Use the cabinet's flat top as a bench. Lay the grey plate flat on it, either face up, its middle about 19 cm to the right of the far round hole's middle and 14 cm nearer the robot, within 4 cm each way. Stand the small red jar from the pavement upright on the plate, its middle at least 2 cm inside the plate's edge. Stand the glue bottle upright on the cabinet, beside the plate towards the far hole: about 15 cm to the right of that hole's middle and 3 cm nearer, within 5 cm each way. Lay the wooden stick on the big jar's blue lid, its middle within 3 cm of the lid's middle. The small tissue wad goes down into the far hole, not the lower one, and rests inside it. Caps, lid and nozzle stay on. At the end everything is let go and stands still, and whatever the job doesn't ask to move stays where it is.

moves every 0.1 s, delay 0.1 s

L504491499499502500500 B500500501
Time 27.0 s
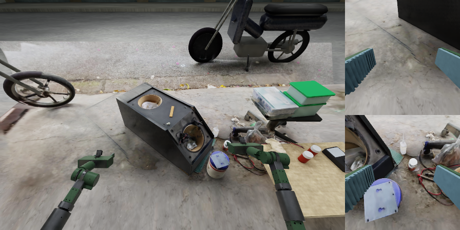C544 R596692387498567574600501502086e603656251 L398705376498568574600502500086e394657239 E500543

L510482496498503500500
L517466494497505500500
L523453493496508500500
L526447493495509500500
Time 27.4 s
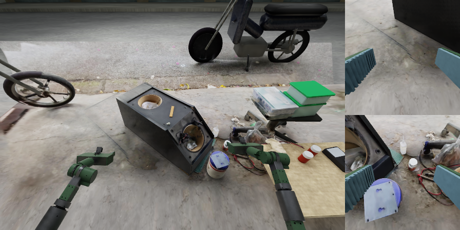C544 R596692387498567574600501502086e603656251 L403694374503570571600502495086e391657241 E500543

L527443492495509500500
L526444493496509500500
L524447494496509499500
L518462496497507500500
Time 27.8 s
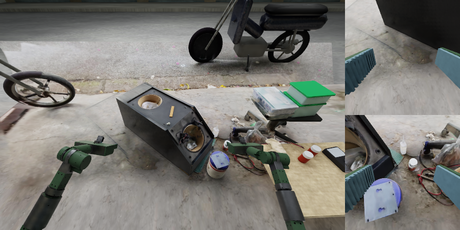C544 R596692387498567574600501502086e603656251 L414670372512575565598500481086e387655252 E500543

L512474497498504500500
L506489497
L502499498
L501501498
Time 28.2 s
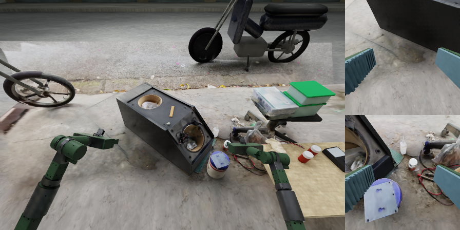C544 R596692387498567574600501502086e603656251 L418660371516577562597500476086e386653261 E500543

L501501498
L501502499
L502502499
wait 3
B505500499
B510501498
B515502498
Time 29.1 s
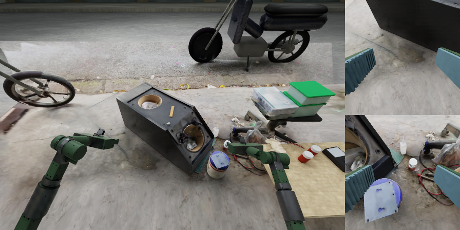C544 R596692387498567574600501502086e603656251 L418660371516576562597500476086e386653261 E500543

B518503498
B519503497
B519503497
B519503497
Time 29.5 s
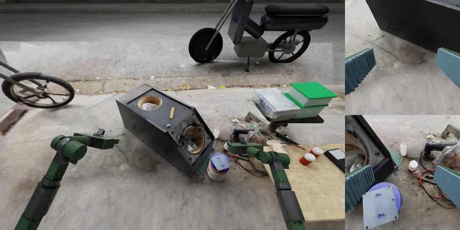C543 R595689385498567574600501502086e603653249 L417657369516576562597500476086e386650258 E500543

B519503496
B519503496
B519504496
B519504496
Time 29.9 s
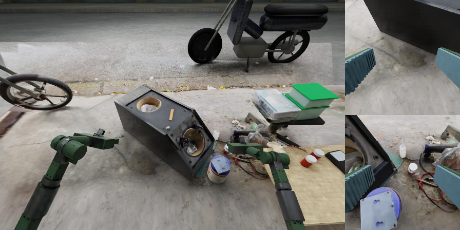C543 R597690392498567574600501502086e605654256 L419658375516576562597500476086e387651265 E500543

B519504497
B520503497
B520503497
B520503496
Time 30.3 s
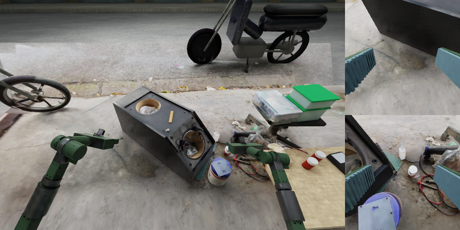C543 R596691388498567574600501502086e603655252 L418659372516576562597500476086e386652262 E500543

B519503496
B519504496
B519504496
B519504497
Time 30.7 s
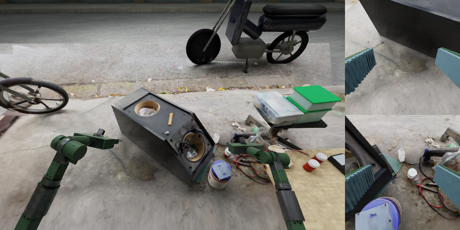C543 R596692388497567574600501503086e604656252 L418660371515576563597500476086e387653260 E500543

B519504497
B519503497
B519503496
B519503496
